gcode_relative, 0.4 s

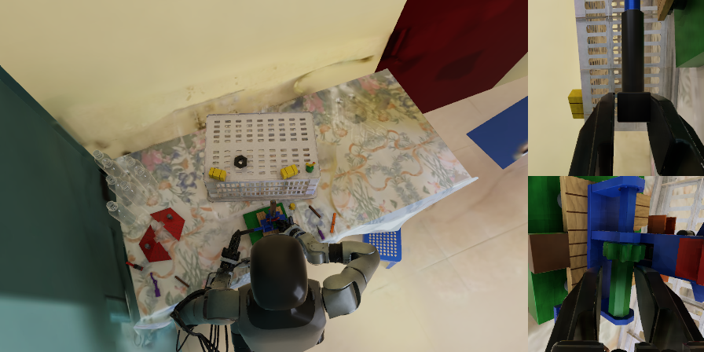R 272 -33 83, 57 41 -71, 72 16 67, 21. L 250 118 82, 94 -33 5, 7 4 -100, 20. Camera -43 47 1163, 43 -3 -90, -6 -100 0

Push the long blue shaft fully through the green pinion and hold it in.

T1 G91 G1 X-0.1 Y0.1 Z0.6 A0.0 B0.0 C0.0 S20.2
T2 G91 G1 X0.2 Y-0.3 Z0.3 A-0.1 B-0.2 C0.0 S0.0
